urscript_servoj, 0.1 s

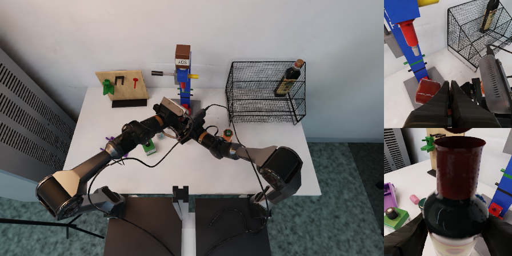R joints 45 97 -40 1 -31 -3, 315 32 173, 64 67 -38, 73 -69 2, 62. L joints -40 76 -57 -7 15 4, 311 30 288, 67 -55 -51, -64 -77 -1, 0. Camera -110 0 965, 46 -2 -89, 0 -100 2
servoj([0.7833, 1.6876, -0.7042, 0.0136, -0.5422, -0.0533]) # right
rq_move(98) # right
servoj([-0.6973, 1.3260, -0.9889, -0.1160, 0.2532, 0.0753]) # left
rq_move(255) # left

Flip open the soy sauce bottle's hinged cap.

rq_move(133) # right
servoj([-0.6278, 1.3405, -0.9845, -0.3955, 0.2476, 0.3864]) # left
